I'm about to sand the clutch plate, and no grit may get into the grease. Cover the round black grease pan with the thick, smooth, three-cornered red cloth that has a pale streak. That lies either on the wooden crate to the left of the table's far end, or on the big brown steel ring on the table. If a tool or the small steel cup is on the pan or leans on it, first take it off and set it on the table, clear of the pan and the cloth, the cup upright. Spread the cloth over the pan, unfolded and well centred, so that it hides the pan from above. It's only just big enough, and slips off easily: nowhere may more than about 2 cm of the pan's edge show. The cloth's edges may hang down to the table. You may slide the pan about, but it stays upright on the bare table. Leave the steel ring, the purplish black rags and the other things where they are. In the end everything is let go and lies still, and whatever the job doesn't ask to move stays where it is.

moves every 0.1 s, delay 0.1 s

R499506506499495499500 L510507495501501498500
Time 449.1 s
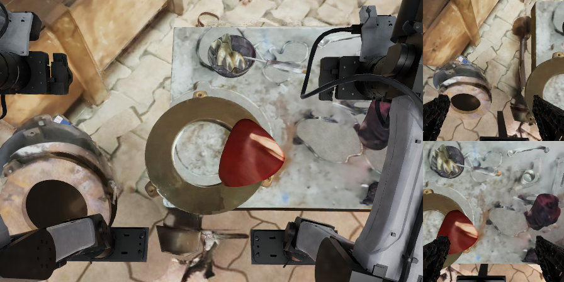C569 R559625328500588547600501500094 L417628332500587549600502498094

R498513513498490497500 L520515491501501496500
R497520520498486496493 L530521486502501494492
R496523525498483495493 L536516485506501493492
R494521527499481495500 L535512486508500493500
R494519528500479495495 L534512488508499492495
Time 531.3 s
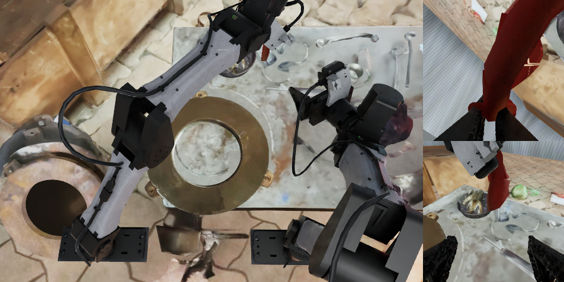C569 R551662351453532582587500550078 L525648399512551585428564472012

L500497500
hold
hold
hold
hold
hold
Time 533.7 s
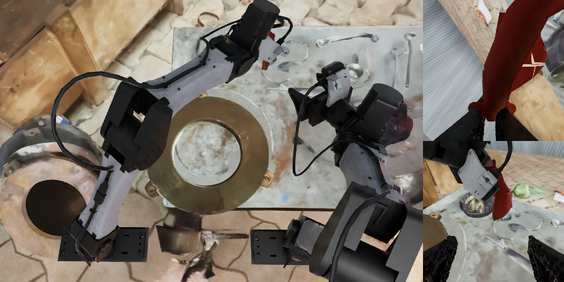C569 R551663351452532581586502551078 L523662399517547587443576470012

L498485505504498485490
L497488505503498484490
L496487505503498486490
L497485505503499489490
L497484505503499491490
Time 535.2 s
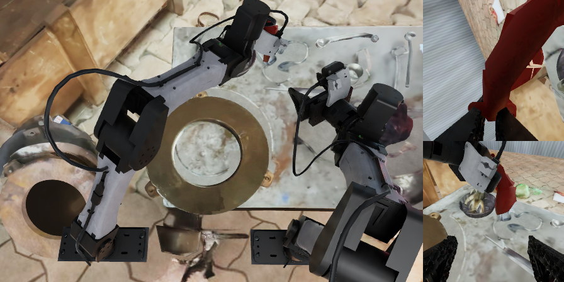C569 R551662351452532581586501550078 L522658401523539589458586473012

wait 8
L496508503497498498490
L492514507494497495490
L486519508493496493490
L481524508492495493490
L476526503493496495490
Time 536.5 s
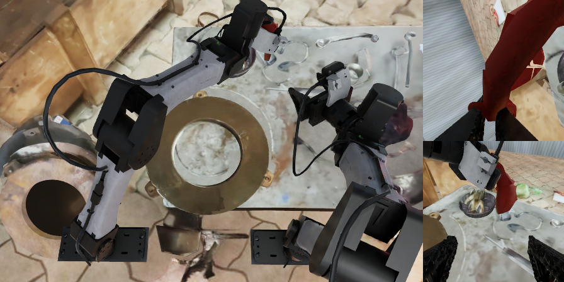C569 R551662351452532582586501550078 L520659403523540589464588469012

L475527497495498497490
L477520493497499498490
L483507493
L487504494
L493505496
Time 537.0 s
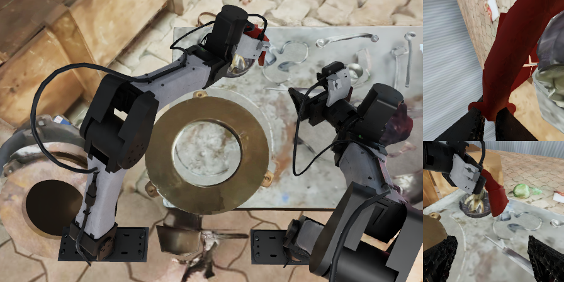C569 R551662351452532582586501550078 L511666400521543588467588465012

L493507496
L492508497
L490509496
L490509496
L490510496
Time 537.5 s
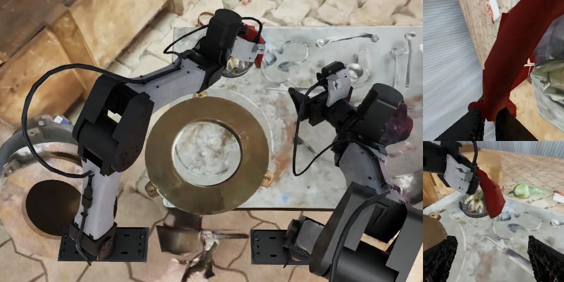C569 R551662351452532582586501550078 L508666399522542588468588466012

L491509496
L493509497
L494508499
L495508500
L495508501
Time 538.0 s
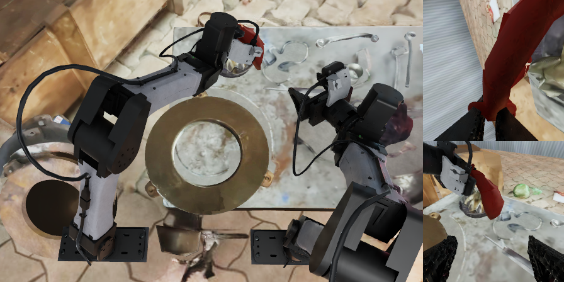C569 R551662351452532582586501550078 L507666398523542588468589466012

L494508500
L494508500
L495508500
L496507500
L497506500
L498505499
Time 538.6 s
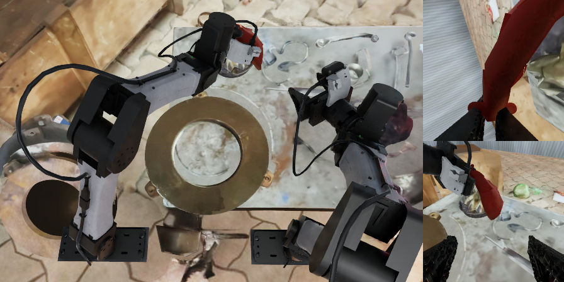C569 R551662351452532582586501550078 L506667398523542588468588466012

L500504499
L500504499
L500504499
L500504499
L500504499
L500504499
L500504499
L500504499
L500503499
L500503499
L500503500
L500502500
hold
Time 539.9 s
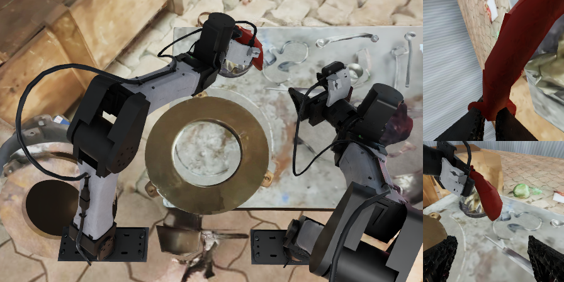C569 R551662351452532582586501550078 L506668398522543587467588465012

hold
hold
hold
L492506495
L483512491501500498490
L476517486501500495490
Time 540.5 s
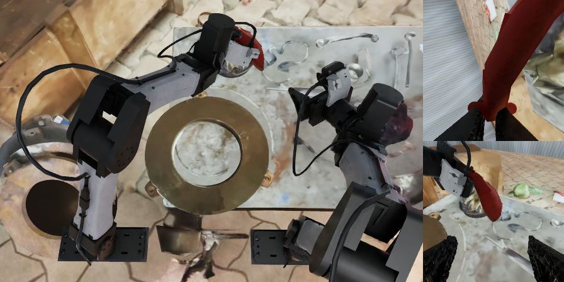C569 R551662351452532582586501550078 L504672396521546586466586463012

L475512487503500491490
L479506490505499486490
L483503492506499483490
L490499495506499485490
L492501496505499485490
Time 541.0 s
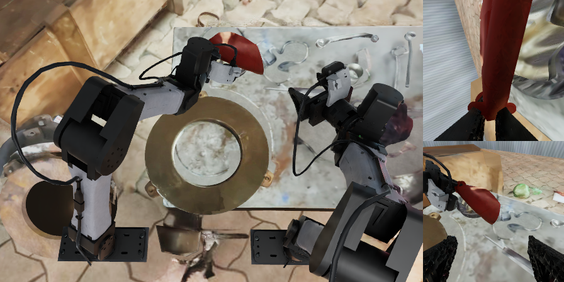C569 R551662351452532582586501550078 L495680390524544586473588462012

L494501497504499485490
L493504496503498485490
L494505497502499488490
L495507497501499489490
L495509497501499490490
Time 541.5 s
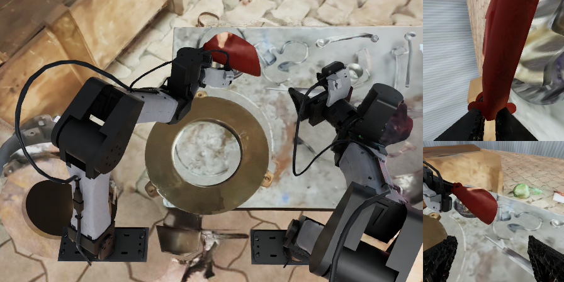C569 R551662351452532582586501550078 L493681389529537588485593466012

L495513497500499491490
L494516496499499491490
L494518496499499492490
L494521496498499493490
L495521497497499495490
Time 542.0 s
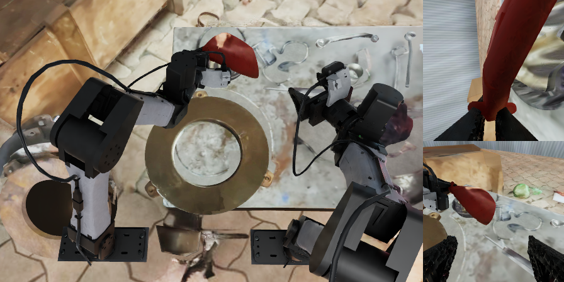C569 R551662351452532582586501550078 L492680388532532589493595469012

L496521498497499496490
L497522498496499497490
L496523498496499498490
L496524498496499498490
L496524498496499498490
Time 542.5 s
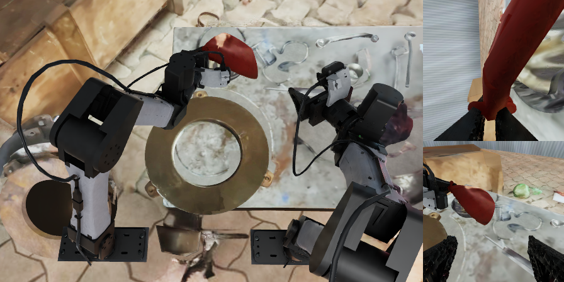C569 R551662351452532582586501550078 L492679388532530590496595470012

L496522498496499499490
L498515498497499500490
L499507499
L500503499
L500503499
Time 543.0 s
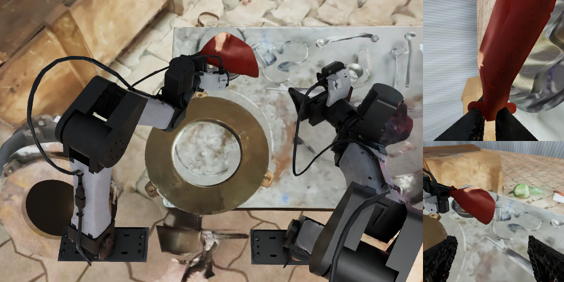C569 R551662351452532582586501550078 L491684387532532589498594467012

L500503499
L500503499
L500503499
L500503499
L500502499
L500502499
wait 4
L502493501499501506490
L504485504499501511490
L508474507499501517490
L512458512500502521490
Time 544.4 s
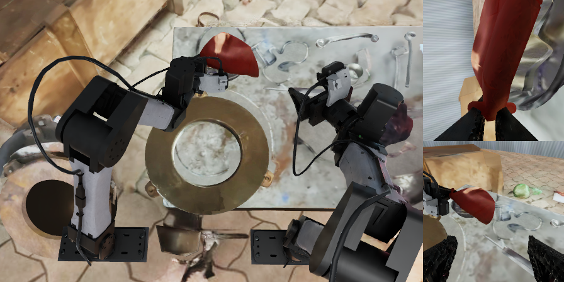C569 R551662351452532582586501550078 L490687387531536588493593464012

L517445515502502521490
L521439516503502520490
L523443513503502516490
L522448511502501512490
L514451506501500510490
